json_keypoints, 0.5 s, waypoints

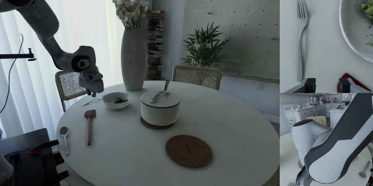R 473 353 84, -2 0 -100, 29 -96 -1, 31. Camera 189 -600 484, 51 77 -38, 83 -56 -1
{"arm": {"points": [475.6, 352.4, 204.3, 465.9, 376.9, 84.5, 480.4, 328.3, 84.2]}}

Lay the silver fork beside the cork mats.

{"arm": {"points": [446.1, 404.8, 179.0, 438.2, 430.7, 59.1, 453.5, 379.0, 59.0]}}
